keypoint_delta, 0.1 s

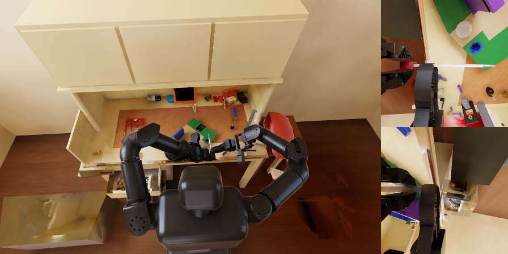R 127 1171 596, -82 57 -1, -56 -81 -19, 12. L 123 1181 549, 57 80 18, 81 -58 1, 14. Camera 1249, -1 83 55, 100 1 0

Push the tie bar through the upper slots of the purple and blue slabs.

R500500500507510503493490498 L500500500489508500511492500
